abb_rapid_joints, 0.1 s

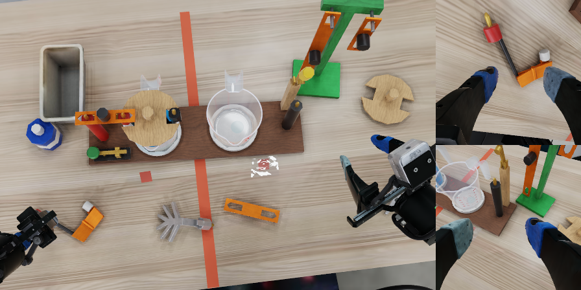R joints -45 49 15 106 40 18 1, 249 -239 188, 82 36 -44, 41 -91 1, 48. L joints 16 -24 -19 94 -50 9 64, 226 262 74, 40 -18 -90, 40 -85 35, 43. Camera 132 -15 817, 24 -4 -97, -15 -99 0
T_ROB_R: MoveAbsJ [-44.9,48.9,15.0,106.2,39.8,18.3,0.5], vmax, fine, tool0;
T_ROB_R: g_MoveTo 47.9;
T_ROB_L: MoveAbsJ [16.2,-24.3,-18.9,94.1,-49.8,8.7,63.9], vmax, fine, tool0;
T_ROB_L: g_MoveTo 43.2;

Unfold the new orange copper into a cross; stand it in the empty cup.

T_ROB_R: MoveAbsJ [-47.4,48.6,17.9,104.0,39.9,21.0,4.7], vmax, fine, tool0;
T_ROB_R: g_MoveTo 50.5;
T_ROB_L: MoveAbsJ [1.5,-30.9,-14.5,81.6,-49.8,16.9,77.0], vmax, fine, tool0;
T_ROB_L: g_MoveTo 41.7;
